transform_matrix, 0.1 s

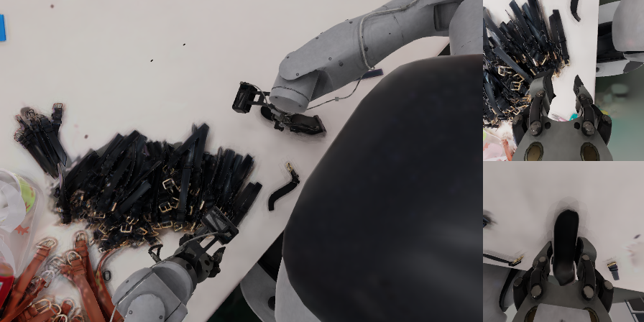R 275 -215 20, -1 0 -100, 31 -95 -1, 44. L 219 135 125, -6 -46 -88, -99 14 -1, 35. Camera 206 51 931, 9 -12 -99, -79 -61 0
right matrix: 0.951 0.309 -0.006 0.275 0.309 -0.951 0.004 -0.215 -0.005 -0.006 -1.000 0.020; gripper: 0.044
left matrix: -0.123 -0.991 -0.059 0.219 -0.876 0.136 -0.464 0.135 0.467 -0.006 -0.884 0.125; gripper: 0.035

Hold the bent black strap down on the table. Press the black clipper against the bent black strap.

right matrix: 0.952 0.307 0.001 0.278 0.307 -0.952 0.001 -0.216 0.001 -0.001 -1.000 0.021; gripper: 0.000
left matrix: -0.049 -0.999 -0.018 0.240 -0.874 0.051 -0.483 0.202 0.484 -0.007 -0.875 0.135; gripper: 0.036
